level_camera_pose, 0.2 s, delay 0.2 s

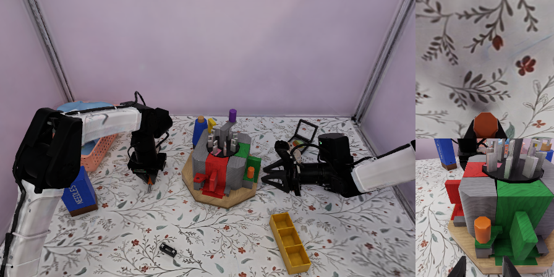R 162 577 517, -91 32 27, 29 0 96, 35. L -180 654 564, -1 100 -2, 100 1 -7, 17. Camera 679, 0 65 76, 100 0 0
R541644379409532527529500596035 L455663391499600498600501493017

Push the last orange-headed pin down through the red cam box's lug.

L468635393507582556597507477000
